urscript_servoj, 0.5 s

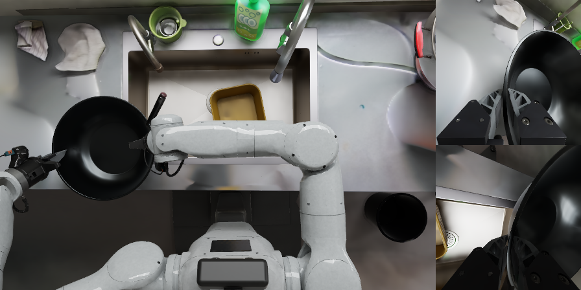R joints -1 -92 -3 -89 -2 -7 63, 303 237 285, -2 38 -92, -10 92 38, 6. L joints 61 33 -22 -97 -105 31 -36, 269 516 281, 44 -30 -85, 10 -92 38, 6. Camera 286 3 1243, 1 4 -100, 0 -100 -4
servoj([-0.0201, -1.6022, -0.0576, -1.5536, -0.0397, -0.1180, 1.0969]) # right
rq_move(235) # right
servoj([1.0678, 0.5747, -0.3764, -1.6893, -1.8379, 0.5372, -0.6365]) # left
rq_move(234) # left

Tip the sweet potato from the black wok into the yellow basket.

servoj([-0.0440, -1.8286, -0.0610, -1.2651, -0.0438, -0.2127, 1.0854]) # right
rq_move(255) # right
servoj([1.1080, 0.4726, -0.3671, -1.4255, -1.7589, 0.5386, -0.8027]) # left
rq_move(255) # left
